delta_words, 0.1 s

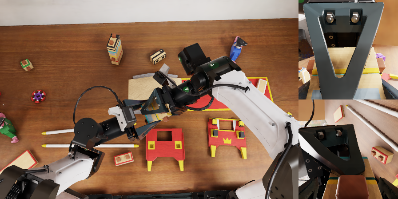R 6 579 188, -81 50 -30, 47 87 18, 66. L 11 579 187, 92 -5 38, 38 1 -93, 63. Camera 793, 0 93 36, 100 0 0

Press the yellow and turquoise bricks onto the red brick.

R right 5 down 1 near 1 tipnear 1 tipright 1 open 1 L near 3 cw 1 close 41
